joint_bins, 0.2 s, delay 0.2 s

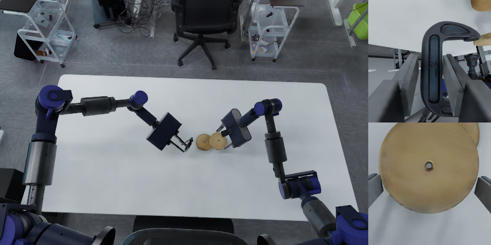R joints 133 -80 -92 -74 35 112 -89, 500 -170 77, -6 35 -93, 91 39 9, 89. L joints -6 69 -147 72 -1 51 -68, 430 22 114, -43 -76 -49, 83 -54 11, 23. Camera 17 15 1236, 44 1 -90, 5 -100 1

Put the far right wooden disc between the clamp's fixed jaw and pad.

126 126 126 120 128 129 130 137 128 128 128 128 128 128 128 0
